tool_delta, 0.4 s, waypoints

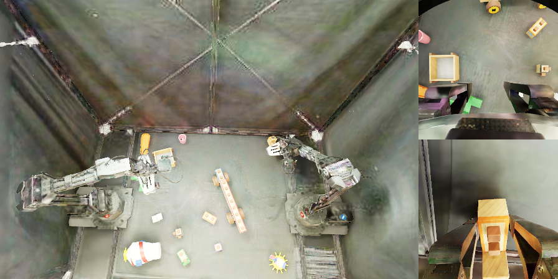R 377 1226 536, -5 97 23, -97 1 -26, 31. L -207 1016 309, 29 95 9, 26 2 -97, 51. Camera 1244, 1 90 44, 100 -2 0

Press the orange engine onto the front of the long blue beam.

R480528462499501498469 L500500500500500500501
